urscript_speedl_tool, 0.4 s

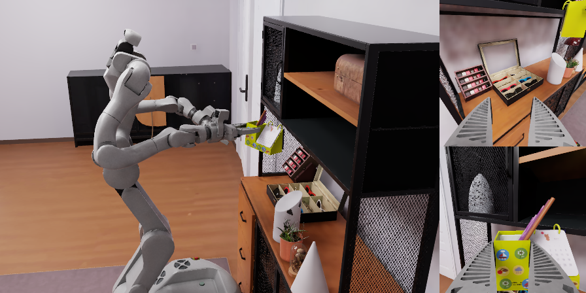R 142 585 1846, 81 9 59, 59 0 -81, 71. L 57 760 2185, 79 44 -43, -48 1 -87, 81. Base. Camera 1039, 0 34 94, 100 0 0

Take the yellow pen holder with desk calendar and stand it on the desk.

speedl(in_tool([-0.030, -0.039, 0.010, 0.11, 0.00, 0.01]), a=5) # right
rq_move(190) # right
speedl(in_tool([-0.040, 0.000, -0.001, -0.02, -0.08, 0.00]), a=5) # left
rq_move(66) # left
set_base([0.000, 0.000, 0.000])
